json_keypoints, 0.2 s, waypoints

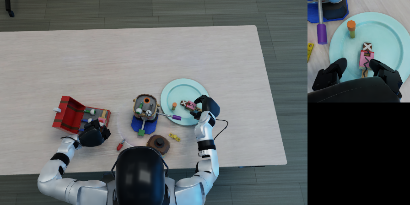R 360 -226 75, 22 51 -83, 93 -37 2, 42, tips -11 56 132, -13 106 130, -47 40 57. L 277 198 72, 75 -7 -66, -9 -100 1, 33, tips 4 63 123, 3 104 129, 45 46 56. Camera 28 -32 1064, 34 -1 -94, -1 -100 1
{"right": {"points": [333.3, -287.7, 175.1, 330.7, -215.1, 74.7, 388.6, -237.8, 76.0], "thumb": [-10.5, 56.2, 131.5], "index": [-12.7, 106.1, 130.2], "middle": [-47.2, 40.4, 57.1]}, "left": {"points": [186.6, 206.4, 150.6, 274.2, 171.7, 71.9, 278.9, 224.1, 71.6], "thumb": [3.8, 62.7, 123.5], "index": [3.5, 103.9, 129.3], "middle": [45.0, 46.3, 56.4]}}

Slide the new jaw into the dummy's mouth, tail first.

{"right": {"points": [314.6, -292.6, 168.6, 321.1, -205.6, 81.0, 377.1, -224.6, 86.4], "thumb": [-10.4, 57.0, 131.4], "index": [-12.5, 105.4, 130.1]}, "left": {"points": [158.3, 211.3, 146.7, 248.9, 170.2, 73.6, 255.9, 228.1, 72.9], "thumb": [3.7, 62.9, 123.4], "index": [3.4, 103.6, 129.3]}}
